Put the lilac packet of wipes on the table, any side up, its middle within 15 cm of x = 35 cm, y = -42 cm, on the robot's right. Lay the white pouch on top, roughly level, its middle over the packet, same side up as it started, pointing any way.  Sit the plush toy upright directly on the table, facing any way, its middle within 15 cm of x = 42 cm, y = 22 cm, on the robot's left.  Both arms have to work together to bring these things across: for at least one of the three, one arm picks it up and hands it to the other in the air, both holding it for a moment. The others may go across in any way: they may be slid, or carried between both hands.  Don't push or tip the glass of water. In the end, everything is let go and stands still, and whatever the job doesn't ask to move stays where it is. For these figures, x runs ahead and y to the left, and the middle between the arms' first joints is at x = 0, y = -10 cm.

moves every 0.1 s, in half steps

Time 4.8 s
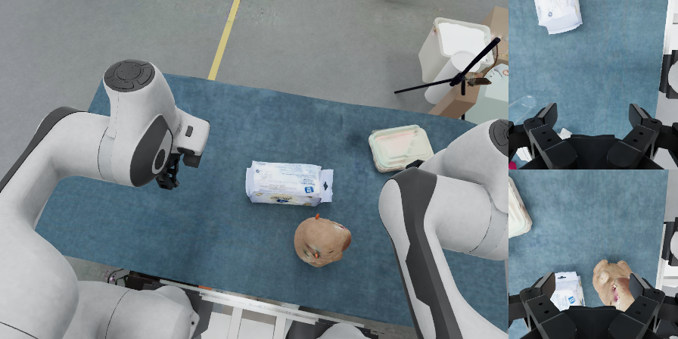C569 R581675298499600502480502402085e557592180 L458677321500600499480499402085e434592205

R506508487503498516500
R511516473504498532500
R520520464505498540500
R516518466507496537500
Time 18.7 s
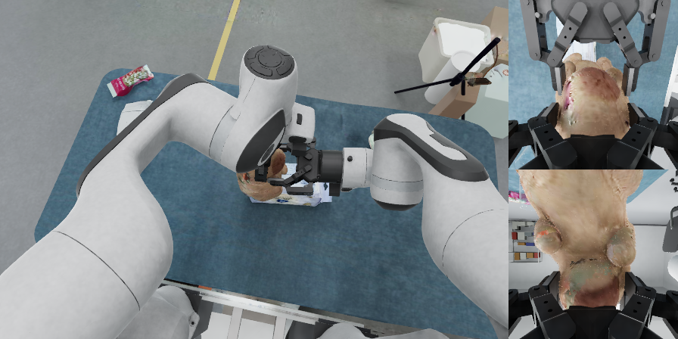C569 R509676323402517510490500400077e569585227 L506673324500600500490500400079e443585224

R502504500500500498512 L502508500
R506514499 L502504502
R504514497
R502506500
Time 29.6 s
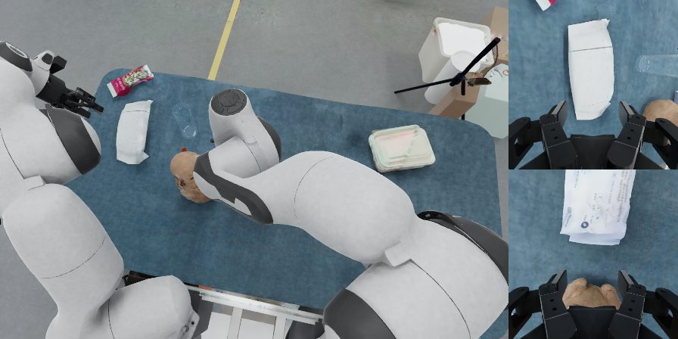C569 R488715335500600499505499400059e546593250 L378717380552585497585448493062e414614297

L488516510499492496500
L494504511500494498500
L496502509500496498500
L496504509500496498500
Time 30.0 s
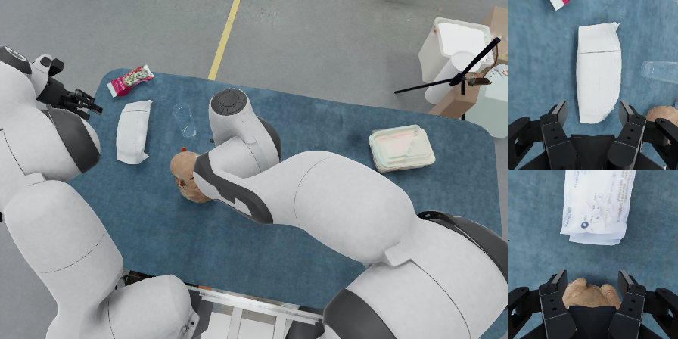C569 R488715335500600499505499400059e546593250 L376720381553585498585447498062e412617298

L494506509499494496500
L496504509499494496500
L498500509
L501496506
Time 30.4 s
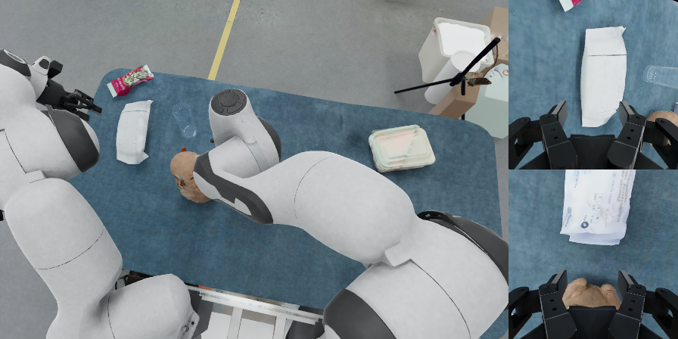C569 R488715335500600499505499400059e546593250 L374723382554584499584446501062e410619299

L503492504
L503492504
L502492502
L502494502
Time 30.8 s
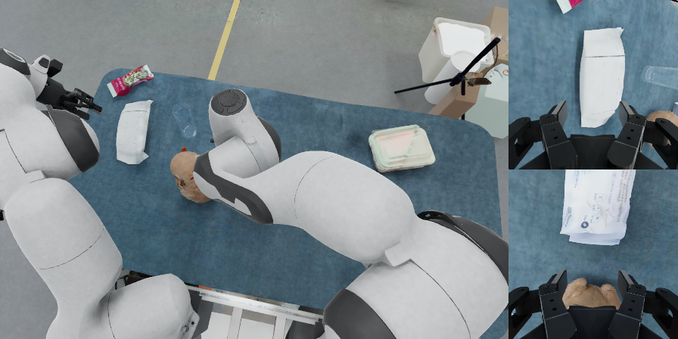C569 R488715335500600499505499400059e546594250 L374722383554584499584446501062e410619299

hold
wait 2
R506528499502500500500 L516524499
R510558498 L530552498
R508554499 L526550499
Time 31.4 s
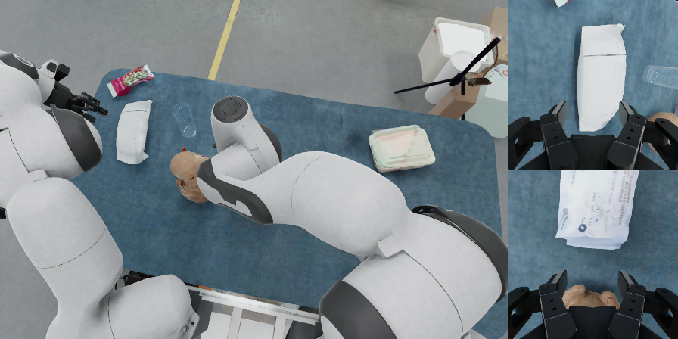C569 R489723334500600500505500400059e545595252 L379728382555584499584445501062e411620300

R508548500 L525548501502498502500
R508546500 L524544500
R508544499 L524542498502498500500
R508550500 L523542502
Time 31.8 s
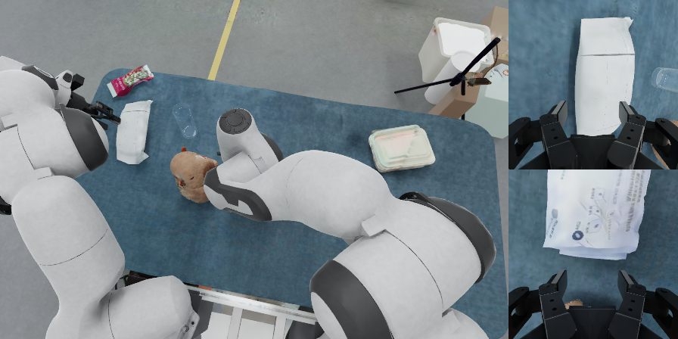C569 R491732334500600500505500400059e544598258 L384737382555584500584445502062e413621302

R511544502 L517538505
R524540500 L523544502
R533526500 L525546503
R540498509502506500500 L517530503
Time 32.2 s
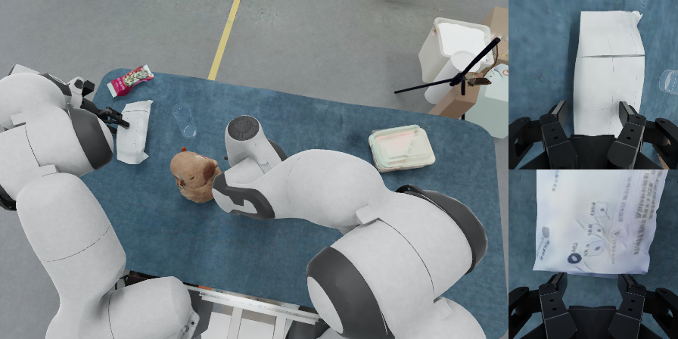C569 R496739334500600500504500400059e544600260 L388744382555584500584445502062e414623304

R543494512502512500500 L513522502
R553500521502520500500 L508516500
R562502527500526500500 L506512501
R542500519500516500500 L502512502
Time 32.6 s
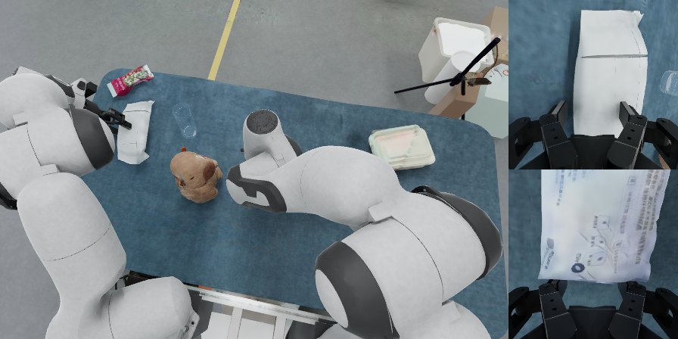C569 R505739338501600501491501400059e546599260 L389746382555583501583445502062e414623304

R539498515500516500500 L502510502500500502460
R547498514500524500500 L502510502500500502460
R560498517500522500500 L500512500500500502460
R564498514500522500500 L498518498498498502460
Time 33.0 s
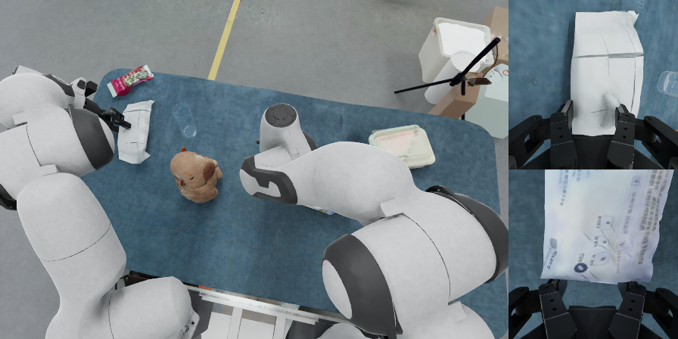C569 R517738343501600500475501403059e549599261 L390745382556583501583444501045e414623304

R559498509500526500500 L498518498498500502460
R554498508500522500500 L498518498498500502460
R560498507500522502500 L498518498500500502460
R562498505500526502500 L498518498500500502460
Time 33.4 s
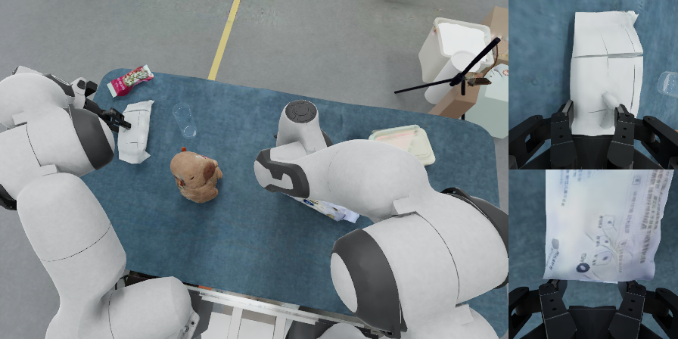C569 R528738345500600500458500409059e552599261 L390745382556583501583444502044e414623304

R559498501500522500500 L498518498
R558498497500520500500 L498518498
R558498493502526500500 L498518498
R558498493502522500500 L498518498
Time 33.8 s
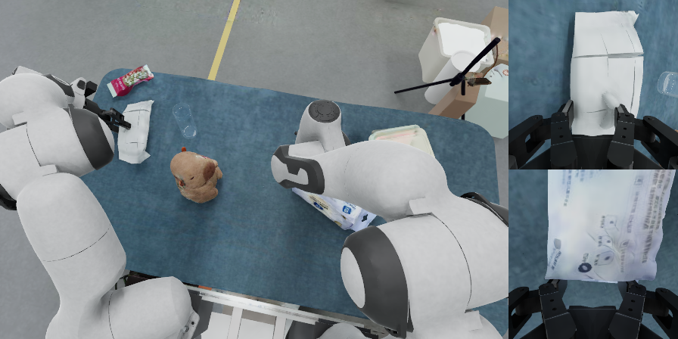C569 R541738345501600500442501418059e555598260 L390745382556583502583444502044e414623304

R561500487500518500500 L498518498
R557498481500520500500 L498518498
R555498479500516500500 L498518498
R554498476502516500500 L498510498
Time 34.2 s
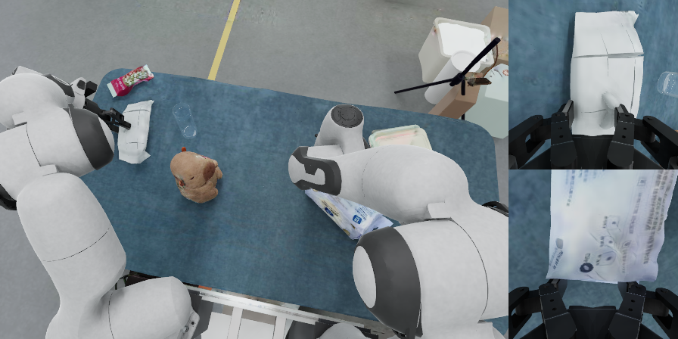C569 R553738342501600500432501427059e558596258 L390745382556583502583444502044e414623303

R552498472500518502500 L496502499
R561498466500518502500 L496482499
R561498468500516500500 L493462497
R529498482502510500500 L495444497498500502460
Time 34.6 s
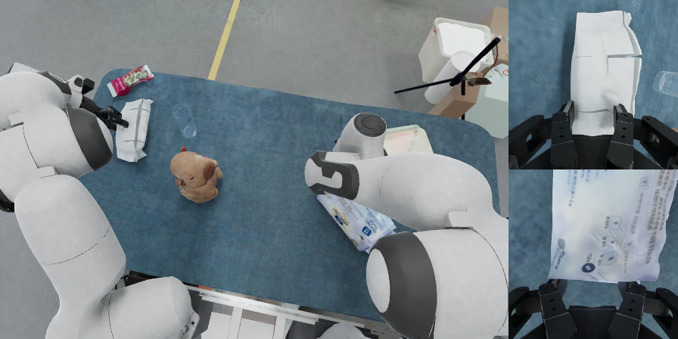C569 R564738337501600500424500435059e561594255 L389740382555584502584445502042e415620302

R507500493 L498442498498500500460
R496498499 L500454500498500500460
L500478498
L498482498
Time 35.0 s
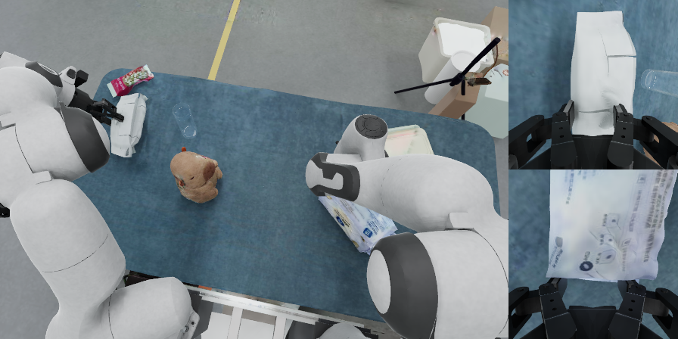C569 R564738336501600500423501436059e561594255 L388732382555584501584445502042e416616299

L500480498
L500472500
L500478500
L500486500
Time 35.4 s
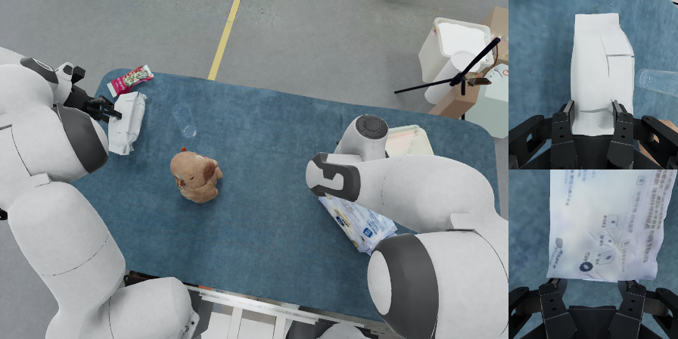C569 R564738336501600500423501436059e561594254 L388728382555584501584445502041e416614298

L498486498
L498482498500500500461
L498480500500500500462
L500490500500500500463
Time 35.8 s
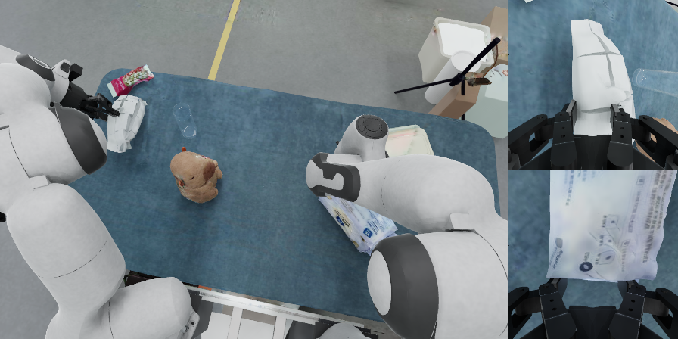C569 R564738336501600500423501436059e561594254 L388725382555584502584445502037e416613297

L500496500500502500463
hold
hold
hold
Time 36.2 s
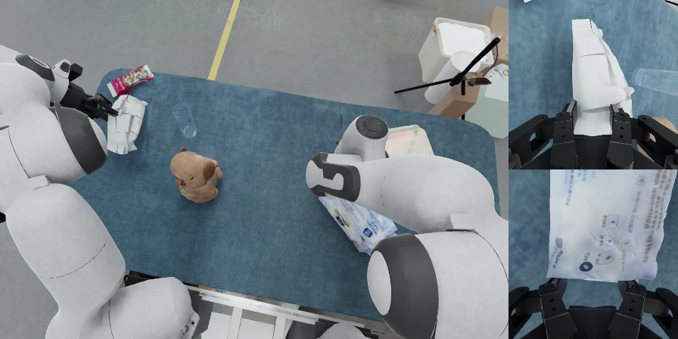C569 R564738336501600500423501436059e561594254 L388725382555584501584445501036e416613297

hold
hold
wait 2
R492494512 L509472496498498500490
R484488521 L519444494
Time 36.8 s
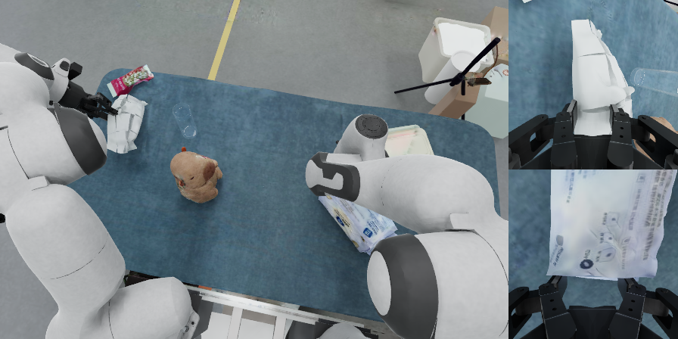C569 R563737337501600501423501436059e561594254 L389721382555584501584445502036e417612296

R479482528 L525422491
R487490519 L517450491
R498454509501490506500 L518446488500498500490
R500414502504482511500 L528420489500496500490
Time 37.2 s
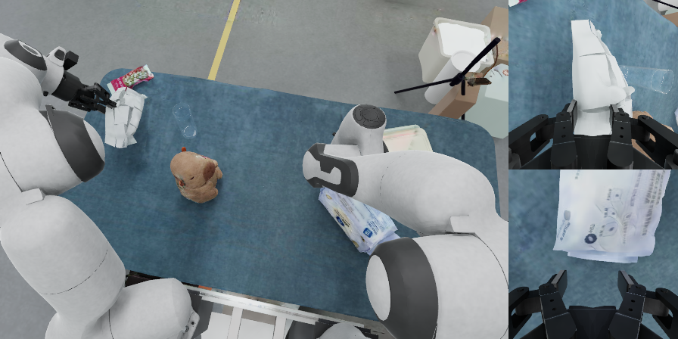C569 R561730341498600502426500432059e561592252 L393708381555584501583445503036e420605290

R520392488507480515500 L538382487
R537410471507480513500 L537380483500498502490
R552456464506484511500 L530420484
R555472465504486509500 L528442487500496500490
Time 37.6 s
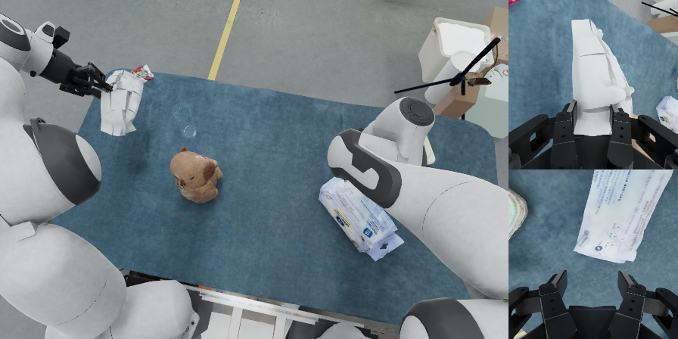C569 R569714336489599506436498423059e565586235 L400686378554584503584446504036e425596279

R555478465503486507500 L526446489
R536484477501492506500 L519462492
R536482475503492506500 L522464490
R543482471503488507500 L528466489
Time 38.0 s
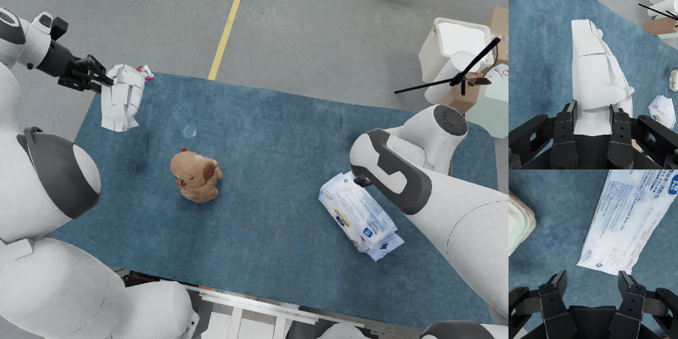C569 R578711331484598508443497418059e567585229 L405678377554584503584445505036e427593274

R562474462504488509500 L538452487500498500490
R542480474501492506500 L526462489
R535482479503492506500 L528476489
R542482474503488506500 L536480487
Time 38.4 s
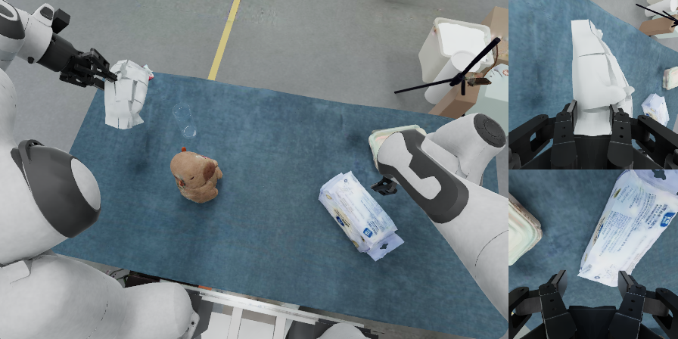C569 R585707326479598509448496415059e569584224 L410671375554584503584446506036e429590269

R564474462504488509500 L550466485500498500490
R542478472503492506500 L532474488
R533484480503490506500 L530486486
R542482474503488506500 L542490486500496500490
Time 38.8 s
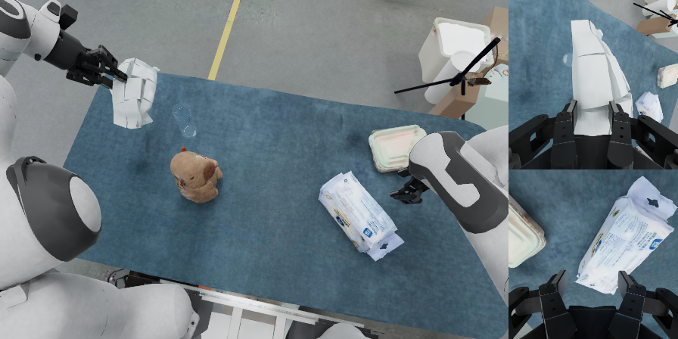C569 R596702319473596510456497410059e570584218 L419666372554584503583445507036e432588262

R564472462504488509500 L560480483
R544476473501492508500 L540484486
R535482479501492506500 L536496485
R542482476503488506500 L548500483
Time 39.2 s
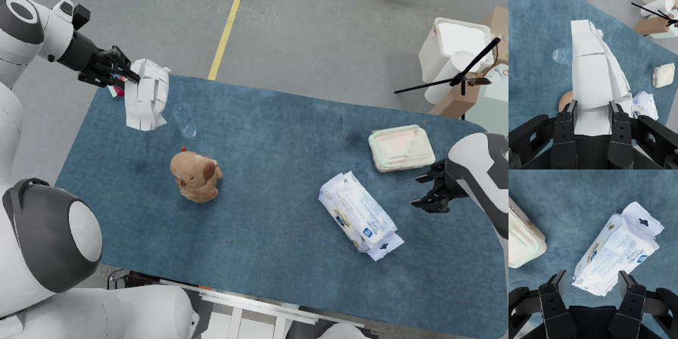C569 R606698313468594510463497407059e572584215 L428663368554584504584446508036e434586256

R564474464503488507500 L569494479502498500490
R546480473501492506500 L546494485
R537482479501490506500 L540502484
R544482473501488506500 L554504482502496500490
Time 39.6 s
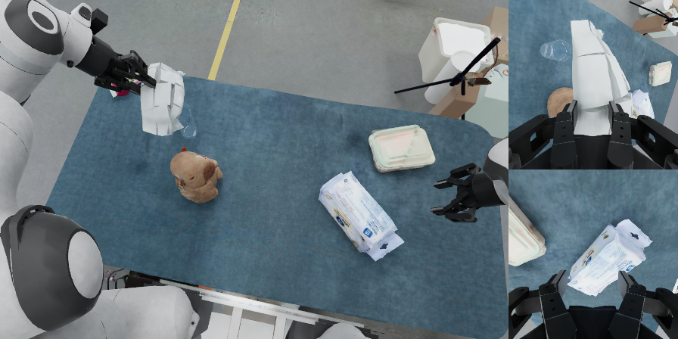C569 R615694308462592510470498405059e573585214 L439662365554584504584446509035e436585249

R566474461503488507500 L577502477
R546480473501492506500 L552500482
R537484479501490506500 L542504484
R546482475501486506500 L550502485
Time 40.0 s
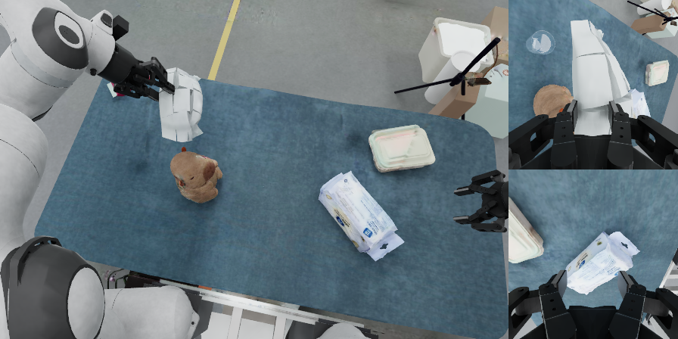C569 R625690302457590510478500403059e575585216 L450663361554584505584446509035e438584242

R564472464503488507500 L575500476500496500490
R544480473501492506500 L550500485
R513496493 L542502484
R499504504 L552504484
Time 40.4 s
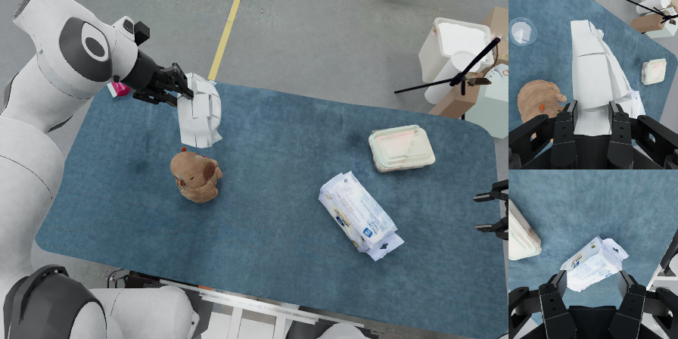C569 R632687298454588509483500402059e577585219 L461663357554584505584446511035e439584237

L575502476
R504498497 L550500485
L542500484502496498490
L552502482
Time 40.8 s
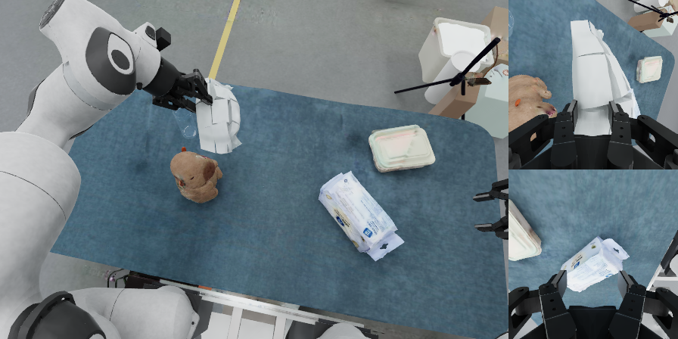C569 R632687298454588509482500402059e577585219 L473663353554584506583446511035e440584232

L574502474
L550502485
L541500488502496500490
L552502484
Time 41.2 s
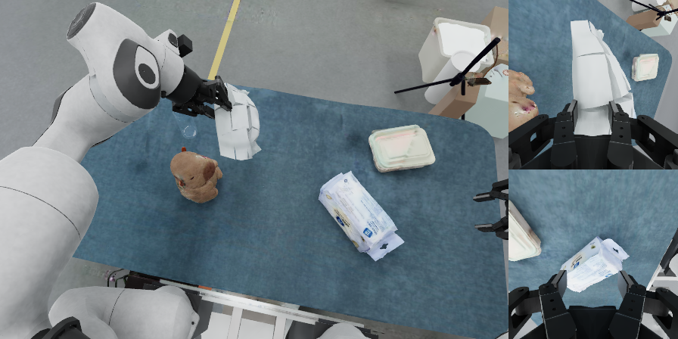C569 R632686297454588508482500402059e577585219 L484663350554584507583446512035e441585229

L574502474
L550500483
L538502487500496500490
L552502482
